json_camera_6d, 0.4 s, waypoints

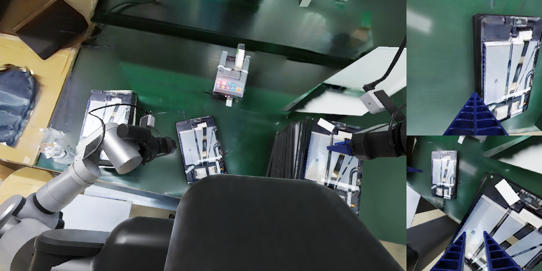R 317 24 564, -41 5 91, 88 -24 41, 27. L -113 51 835, 34 4 94, 91 -27 -32, 0. Camera 895, 0 -24 -97
{"right": {"position": [0.317, 0.024, 0.564], "rotation": [-0.237, -0.970, -0.047, 0.882, -0.235, 0.408], "gripper": 0.027}, "left": {"position": [-0.113, 0.051, 0.835], "rotation": [-0.239, -0.962, 0.130, 0.908, -0.269, -0.321], "gripper": 0.000}}

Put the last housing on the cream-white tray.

{"right": {"position": [0.279, 0.008, 0.571], "rotation": [-0.392, -0.914, -0.106, 0.816, -0.398, 0.418], "gripper": 0.035}, "left": {"position": [-0.113, 0.051, 0.835], "rotation": [-0.240, -0.962, 0.131, 0.908, -0.270, -0.320], "gripper": 0.000}}
